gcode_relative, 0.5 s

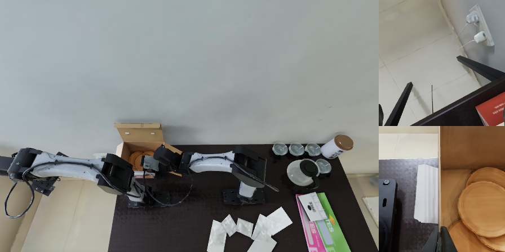R 108 219 127, 3 76 -65, 100 -4 1, 2. L 65 543 255, 21 20 -96, 89 -45 10, 98. Camera -162 47 1001, 50 -2 -86, -3 -100 1

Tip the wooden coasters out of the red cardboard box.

T1 G91 G1 X-4.5 Y-39.3 Z68.6 A-1.4 B0.0 C-0.3 S0.0
